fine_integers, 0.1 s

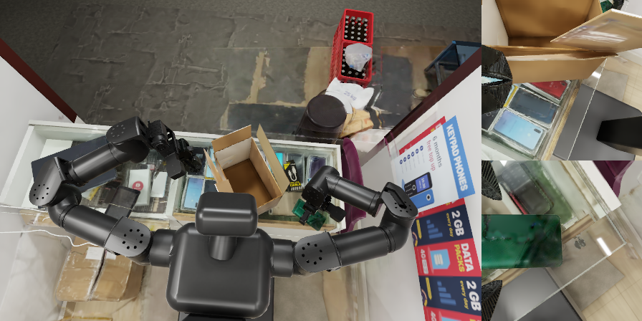R 227 -356 24, -9 -13 -99, -83 56 0, 95. L 308 136 293, -7 -37 -93, -42 85 -31, 0. Camera -50 -42 1289, 38 2 -93, 7 -100 1
22683,-35606,2423,14007,-26528,1034,9460,30830,13648,29293,6130,-28807,5277,0

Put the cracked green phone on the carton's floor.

22694,-35576,1763,14105,-26528,1103,9460,30849,13652,29311,6125,-28815,5284,0
